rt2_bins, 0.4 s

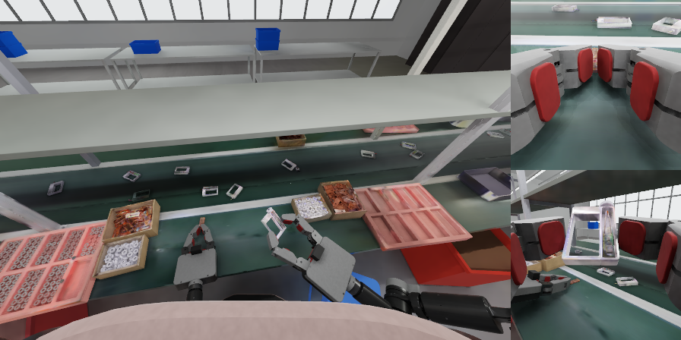R 347 -69 257, 60 79 16, 80 -60 -2, 33. L 445 259 18, 93 21 -31, 21 -98 -3, 16. Base. Camera 80 2 813, 69 -1 -73, 0 -100 1

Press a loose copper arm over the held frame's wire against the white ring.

0 128 128 128 128 128 128 198 131 128 128 128 128 128 217 128 128 128
